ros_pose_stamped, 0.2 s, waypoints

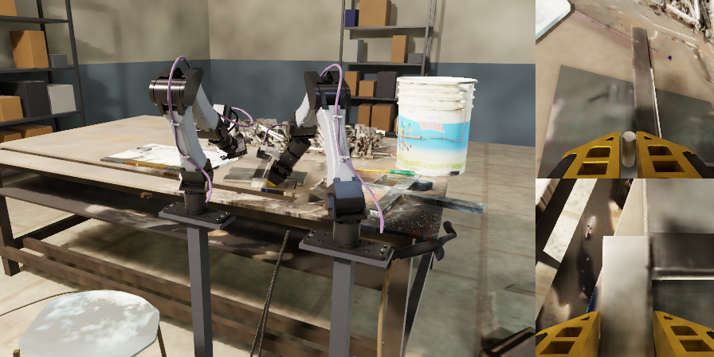R 315 142 24, -7 61 -79, 94 30 15, 34. L 326 266 103, 87 5 -49, 25 -90 35, 7. Camera -888 -466 454, 85 44 -30, 46 -89 0
right_pose: {position: {x: 0.3151, y: 0.1425, z: 0.0238}, orientation: {x: -0.538, y: -0.777, z: -0.246, w: 0.215}}
right_gripper: {position: 0.0340}
left_pose: {position: {x: 0.3265, y: 0.2661, z: 0.1029}, orientation: {x: 0.839, y: 0.204, z: 0.496, w: 0.088}}
left_gripper: {position: 0.0066}

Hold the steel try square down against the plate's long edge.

right_pose: {position: {x: 0.3359, y: 0.1541, z: 0.0445}, orientation: {x: -0.525, y: -0.776, z: -0.264, w: 0.230}}
right_gripper: {position: 0.0000}
left_pose: {position: {x: 0.3204, y: 0.2591, z: 0.0705}, orientation: {x: 0.845, y: 0.214, z: 0.484, w: 0.077}}
left_gripper: {position: 0.0000}
